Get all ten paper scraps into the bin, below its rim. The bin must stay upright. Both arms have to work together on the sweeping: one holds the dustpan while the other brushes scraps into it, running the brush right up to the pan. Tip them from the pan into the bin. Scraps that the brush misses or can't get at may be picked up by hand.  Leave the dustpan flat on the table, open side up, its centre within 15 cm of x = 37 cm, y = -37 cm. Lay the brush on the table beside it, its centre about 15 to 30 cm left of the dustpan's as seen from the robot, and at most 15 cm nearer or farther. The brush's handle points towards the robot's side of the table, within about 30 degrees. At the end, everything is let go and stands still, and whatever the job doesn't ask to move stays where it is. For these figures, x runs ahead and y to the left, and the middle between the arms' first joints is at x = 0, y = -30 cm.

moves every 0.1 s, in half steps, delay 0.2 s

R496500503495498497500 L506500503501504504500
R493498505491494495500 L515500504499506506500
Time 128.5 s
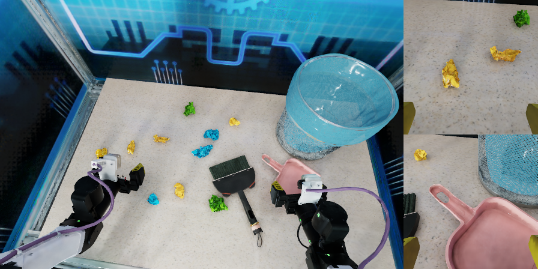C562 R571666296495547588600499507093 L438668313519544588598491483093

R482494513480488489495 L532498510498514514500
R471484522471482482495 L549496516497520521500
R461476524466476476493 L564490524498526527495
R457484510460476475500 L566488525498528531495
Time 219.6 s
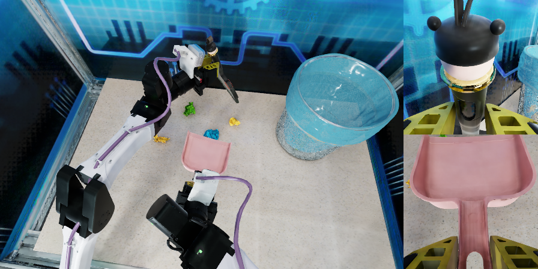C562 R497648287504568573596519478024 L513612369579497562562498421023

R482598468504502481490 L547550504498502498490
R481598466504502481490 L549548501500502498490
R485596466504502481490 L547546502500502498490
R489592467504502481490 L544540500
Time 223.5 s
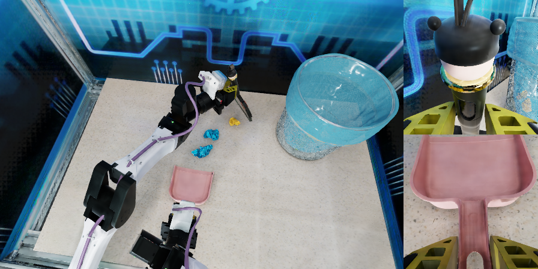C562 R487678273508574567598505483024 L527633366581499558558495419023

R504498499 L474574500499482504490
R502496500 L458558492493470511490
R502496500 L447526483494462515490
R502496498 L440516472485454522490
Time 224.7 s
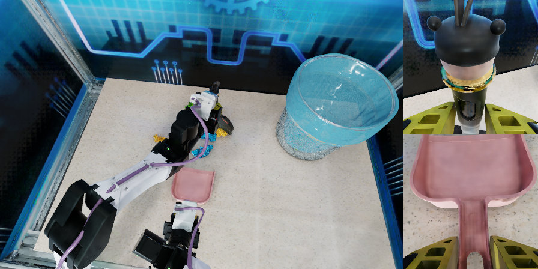C562 R488679273508573567599504483024 L511641353544522587589498455023

R496496499 L420542428459446524490
R496496499 L417544423457444524490
R496496499 L416546417457444524490
R496498501 L428544415457452522490
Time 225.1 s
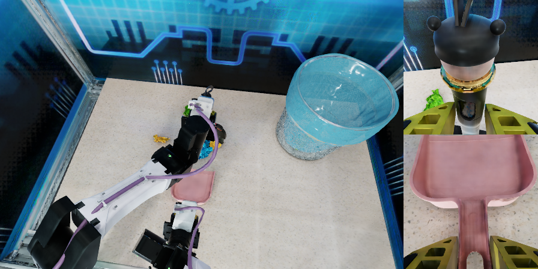C562 R488679273508574567599504484024 L504640345522536591597499477023

R498498500 L439542411455460522490
L450532414460474520490
L456524413466484519490
L458518415474490518490
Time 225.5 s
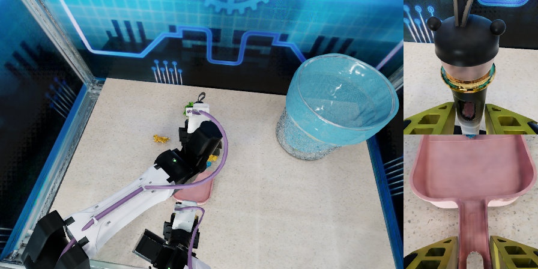C562 R488678273508574567599504484024 L499641336503548588600499498023

L460514417480494517490
L461514425484496516490
L461514435488496516490
L464496458490496514490
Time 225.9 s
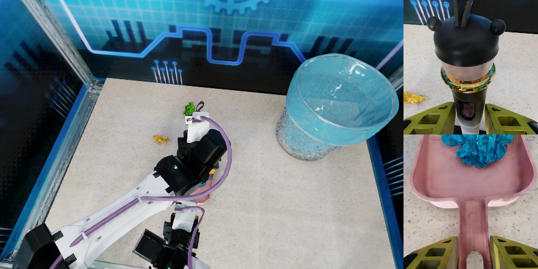C562 R488678273508574567599504484024 L498641328499555583600500501023

L466480474492496513490
L468466484492496513490
L472454490494496513490
L475450493495496511490
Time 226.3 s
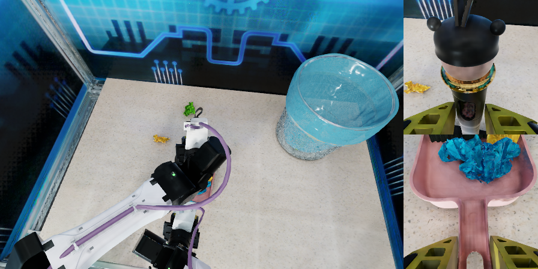C562 R488679273508574567599504484024 L497641322498558582600502501023

L473462492495498511490
L471474492494498513490
L472480490494498513490
L475478491495498511490
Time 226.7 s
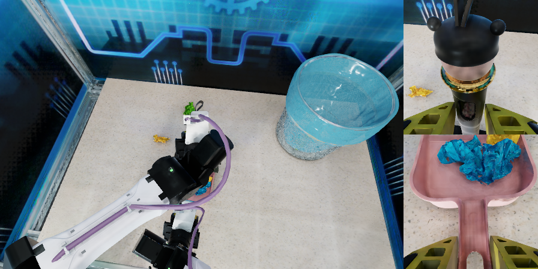C562 R488679273508574567599504484024 L497634323498557582600502501023

L475478495495498511490
L475480495495498511490
L475480495495498511490
L475488495495498511490
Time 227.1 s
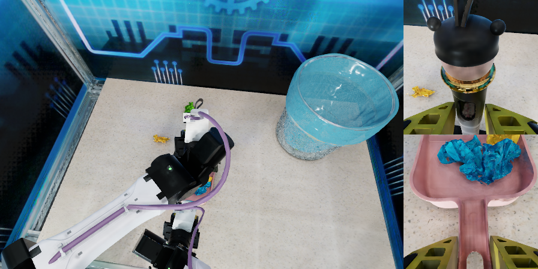C562 R488679273508574567599504484024 L497632322498558582600502501023

L475496495494498513490
L475500493494498513490
L475500495494498513490
L475502495494498513490
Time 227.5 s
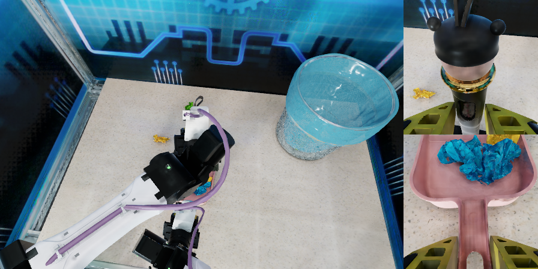C562 R488679273508574567599504484024 L497629323499557582600501501023

L475502495494498513490
L477504497495498511490
L482504498497498508490
L488502498499500506490
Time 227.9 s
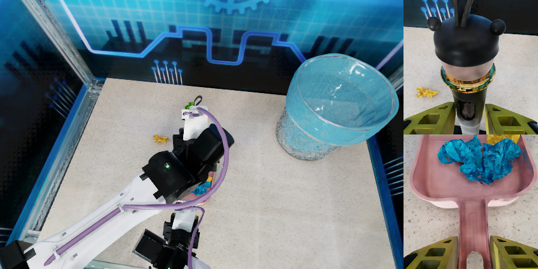C562 R488679273508574567599504484024 L497628322497558581600503501023

L494500499
L496498499
L496498499
hold
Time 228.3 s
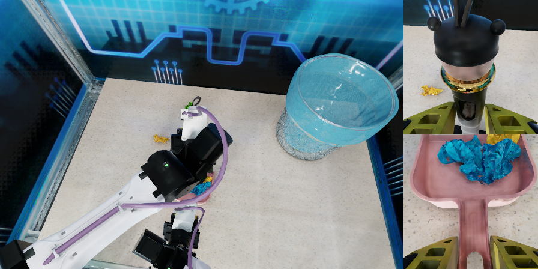C562 R488679273508574567599504484024 L495629322495560580600506501023

hold
hold
hold
R498498500506498499490 L501492506
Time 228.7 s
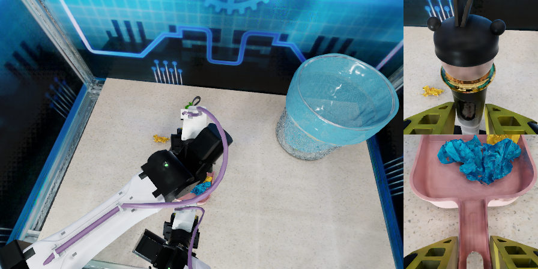C562 R488679273508574567599504484024 L495629322495559580600507501023

R498500500512498498490 L502482514
R500500498526500496490 L502464532502498500490
R497500496540500495490 L505448548
R490484499554502493490 L493456566506492503490
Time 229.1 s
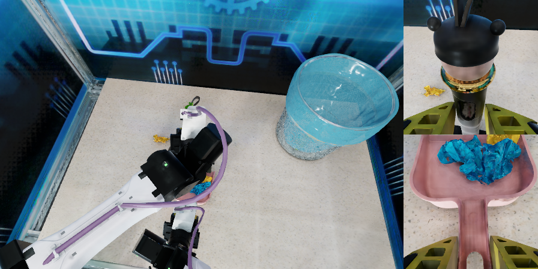C562 R488679273508573567599505484024 L494628323494559580600507502023

R481466509559504492490 L477488572504486514490
R486468516550506495490 L479524551496488519490
R487478524543504492490 L469536551498484516490
R486490530537502489490 L456534550504480512490
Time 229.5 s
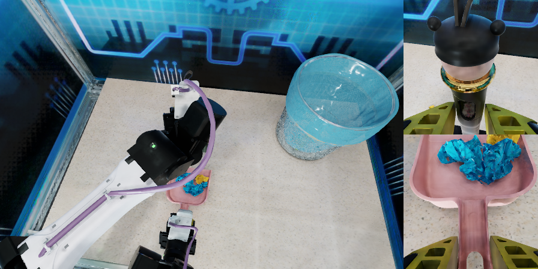C562 R485675271507560580599507487024 L491615332491553584600504508023

R484498528535502487490 L451526553509478509490
R478506531527498488490 L444532562513474504490
R473504538521496489490 L444542564517474504490
R475502536517496492490 L457540556514478502490
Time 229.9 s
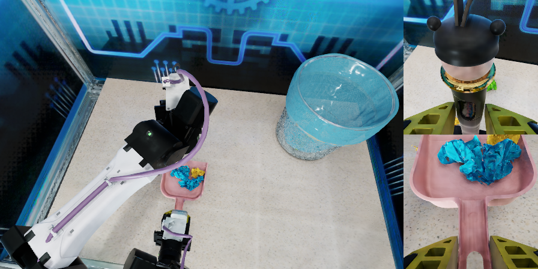C562 R482672274507549587599508488024 L483616337481551584598509516023

R477502537507488495490 L457532558516478500490
R485502540499482496490 L458520560518478498490
R492510544488470498490 L458526560516478498490
R497514537482460498490 L459540556512480500490
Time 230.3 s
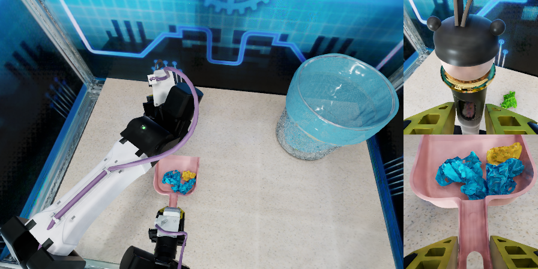C562 R478671277503544590600506494024 L473618344469545584595509530023

R497512535476452499490 L463548552508482499490
R487502538476448501490 L468550549508486499490
R480502545478452503490 L472546546508488499490
R482508543480456503490 L475546542508488499490
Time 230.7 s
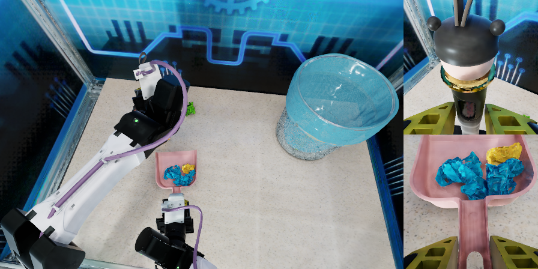C562 R481674284492555583600501509024 L462618351460538583591505542023

R479510537484462502490 L483544539506490499490
R474506534484470502490 L490550534506494499490
R474506528486476500490 L498554529
R479514521486480498490 L501556524502498502490
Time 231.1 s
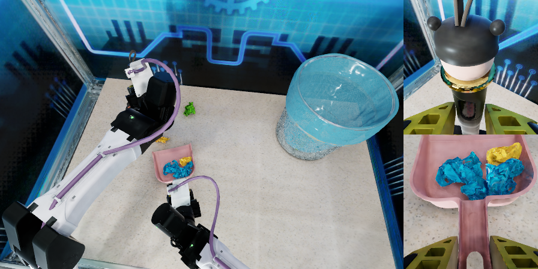C562 R482676291479565573597503525024 L456619355455534582588502548023

R488530514485484494490 L503546524
R495540507485488492490 L507546521
R495544505487492492490 L509550519
R494542503487494494490 L508554517
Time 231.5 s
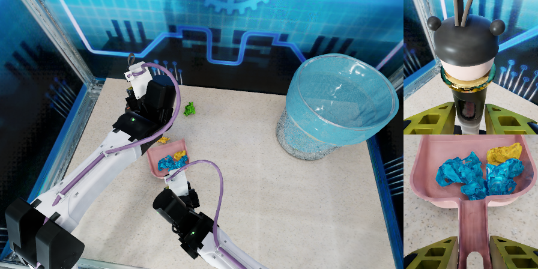C562 R479673295473569568595507531024 L455622356453533582587501549023

R495536505491496495490 L508550517
R495532505494496497490 L508544517
R497530506 L510540517
R495530507 L510540517
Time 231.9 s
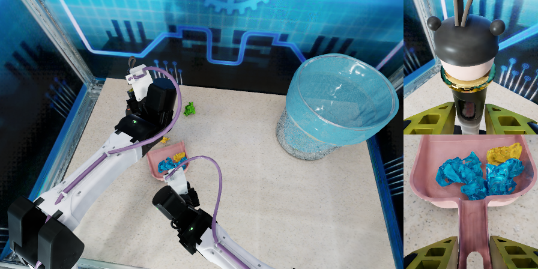C562 R479675294473572564594506533024 L455624356453532582587501549023

R495526509 L508540517
R495522509 L508540515
R495510507 L508540515
R493500505 L508538513
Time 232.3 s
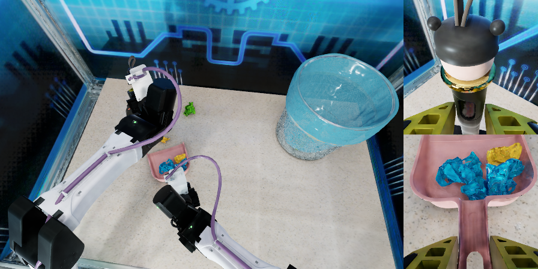C562 R479678294474574562594505533024 L455624356453532582587500549023

R494500503 L505526509
R494500503 L503510504
R496500503
L502494500
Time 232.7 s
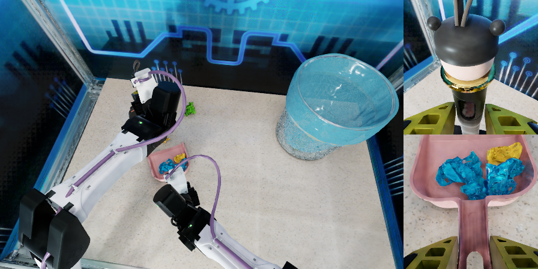C562 R479678295474574562594505534024 L456630358453533582587503549023

L500496500
hold
hold
hold
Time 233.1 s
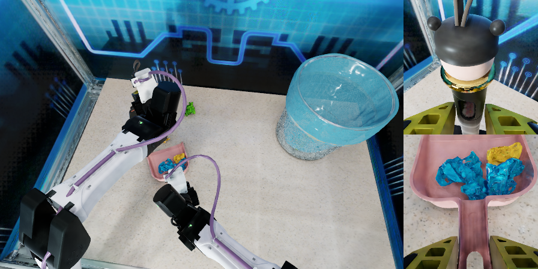C562 R479678295473574562594506534024 L456630358453533582587502549023

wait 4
R502498502500500498490 L502508500
R503498504497500496490 L504520499
R503496506 L504544499500500498490
R503496504495500497490 L506560499
R504500499494500497490 L511566488495498497490
R503504494493498495490 L513564478491498495490
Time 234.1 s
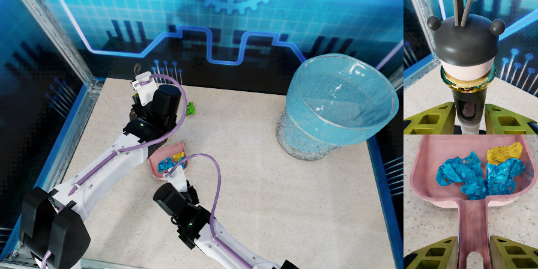C562 R478678296473573563594506534024 L455634357453533581587503549023

R505508491493498493490 L519550459485496492490
R507508491493498493490 L524542440476496489490
R507508491493498493490 L534532425472498490490
R505506491495498495490 L541526414466502490490
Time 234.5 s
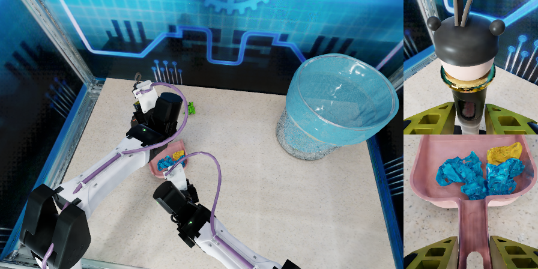C562 R478677297472573563594507534024 L454640355451536580586503551023

R503504494 L541516416471502492490
R502502498 L538506420475504493490
L534502427479504495490
L531500429483506496490
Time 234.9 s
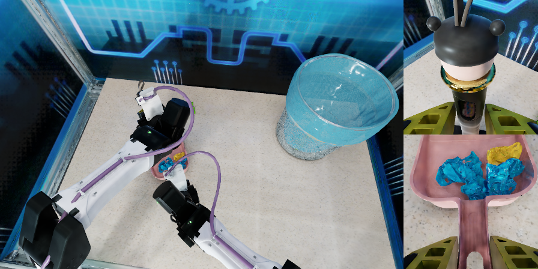C562 R479678296474575560594505534024 L459641347451543576585503553023

L523492446486506498490
L515484460488504498490
R500502498502502502490 L503454477492502497490
R500502498506502503490 L498424488492502497490
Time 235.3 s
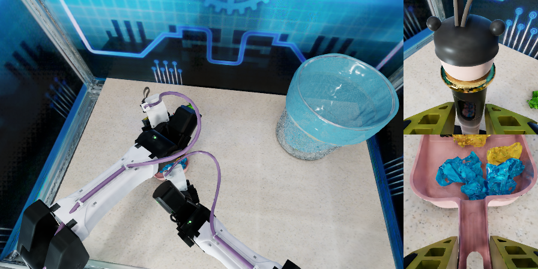C562 R479678296474575560594505534024 L463641341453547575586504551023

R500502498506502503490 L499426490495502497490
R501504496519502507490 L494420501
R505506495530502512490 L485428508492500503490
R506502497528502510490 L483438508492500503490
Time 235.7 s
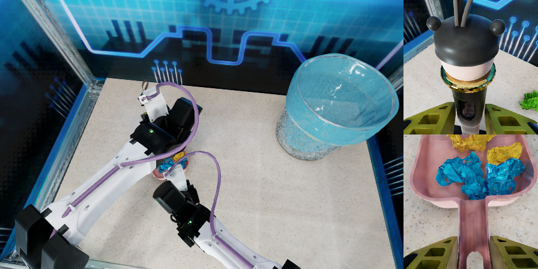C562 R479678296473575561594505535024 L464633341455549575586502550023

R505486495530504510490 L487454526497500506490
R507474495530506510490 L493484535493502511490
R516454496538512513490 L514494557502504514490
R524432499544516514490 L528492569514506514490
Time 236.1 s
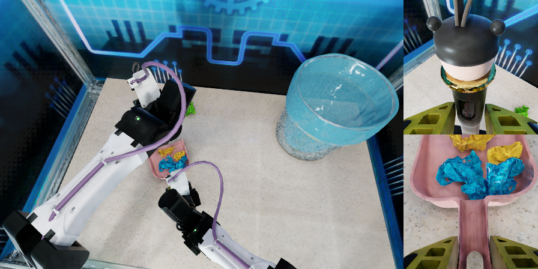C562 R479680296470566569594505535024 L462620345456546577586498551023

R521428503540516515490 L527492551516504512490
R525420509538516515490 L534482558526504511490
R528414514537518517490 L541468567534502510490
R530414512535518517490 L546464572538502509490
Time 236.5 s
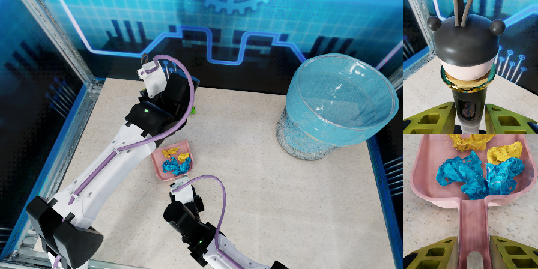C562 R483681295472557577595502532024 L465621353456542580588501548023

R536418511524518515490 L551466578537504507490
R544426508512516513490 L551464578537508507490
R547434506505516509490 L548460574537510505490
R562460498489516506490 L552474572533512506490
